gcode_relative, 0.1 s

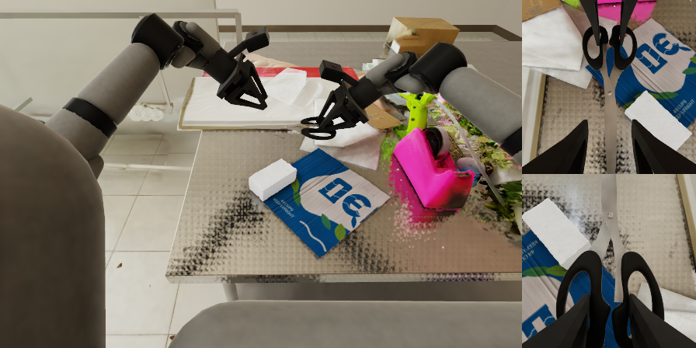R 569 -82 127, 2 67 -74, 100 -4 -1, 31. L 575 60 185, -3 -74 -67, -100 4 -1, 36. Base. Camera 65 60 482, 69 0 -72, 1 -100 0

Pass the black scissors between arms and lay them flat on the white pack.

T1 G91 G1 X0.0 Y0.0 Z0.0 A0.0 B0.0 C0.0 S0.0
T2 G91 G1 X0.0 Y0.0 Z0.0 A0.0 B0.0 C0.0 S35.2
M100 (base) 5.0 -0.7 0.0
